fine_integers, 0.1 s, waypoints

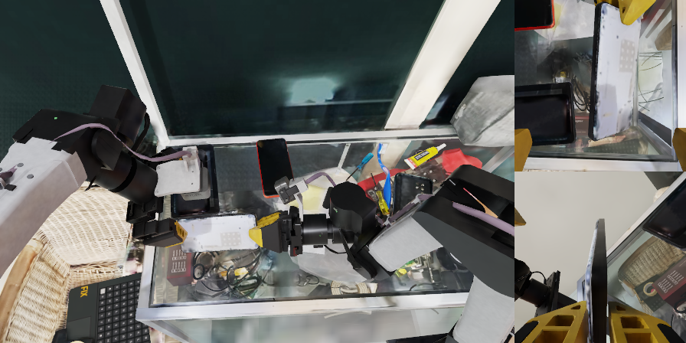R 242 17 93, 13 98 -16, 67 -21 -72, 11. L 270 142 175, 0 -47 -88, -100 2 -1, 93. Camera 1 39 715, 51 -5 -86, -10 -99 0
24240,1717,9262,-16923,-5457,-6514,1107,26978,14226,17474,19208,-19742,4951,9339

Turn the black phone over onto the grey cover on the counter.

24595,1470,9044,-13936,-13739,-12969,0,27448,20304,17660,20310,-18094,5594,9394
